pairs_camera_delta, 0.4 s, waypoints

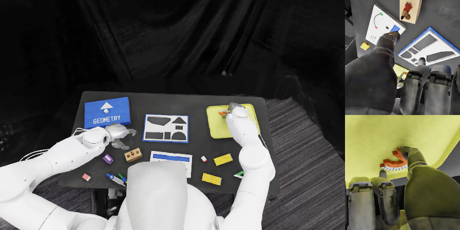R 337 -6 1263, -11 35 93, -63 70 -34, 52, tips -50 -66 201, -49 -128 200, -22 -77 99, -3 -78 93, 16 -85 82. L -223 133 1044, 20 47 86, 28 -87 41, 59, tips -55 59 200, -56 128 199, -28 75 100, -8 77 94, 9 86 86. Camera 1154, 0 -43 -90

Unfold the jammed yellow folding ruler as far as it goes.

R: position x=-1 y=-26 z=-55 rotation rx=+0.0 ry=+0.3 rz=-0.3 grip=+8 thumb thumb_x=-1 thumb_y=+2 thumb_z=+0 index index_x=-1 index_y=-2 index_z=+0 | L: position x=+0 y=+0 z=+0 rotation rx=+0.0 ry=+0.0 rz=-0.1 grip=+2 thumb thumb_x=+0 thumb_y=+0 thumb_z=+0 index index_x=+0 index_y=-1 index_z=+0 ring ring_x=+0 ring_y=+0 ring_z=+0
